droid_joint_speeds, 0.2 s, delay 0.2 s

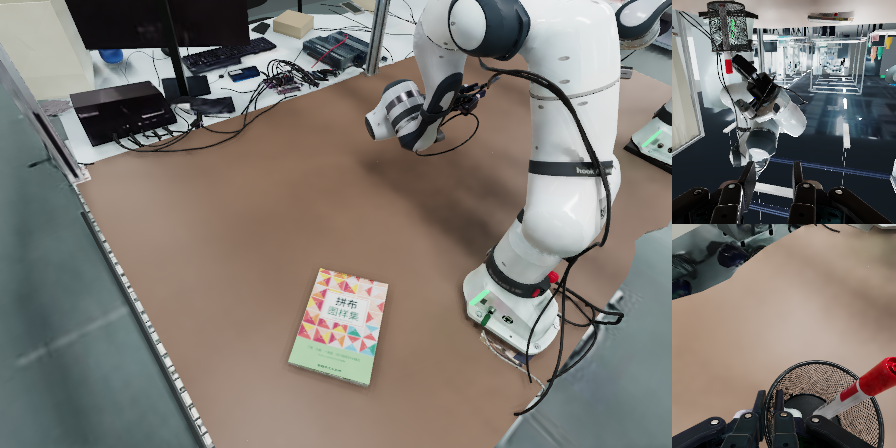R joints 26 -4 23 -151 60 130 -134, 171 -140 150, -46 44 -77, 69 72 -1, 9. L joints 10 30 -21 -128 -82 87 -25, 408 172 252, -27 -95 17, 96 -27 1, 33. Camera -54 1148 773, 46 -46 -76, -64 -77 8

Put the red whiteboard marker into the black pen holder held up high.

[0.01, 0.14, 0.01, -0.03, 0.11, 0.12, -0.16, 0.99, 0.00, 0.00, 0.00, 0.00, 0.00, 0.00, 0.00, 0.62]
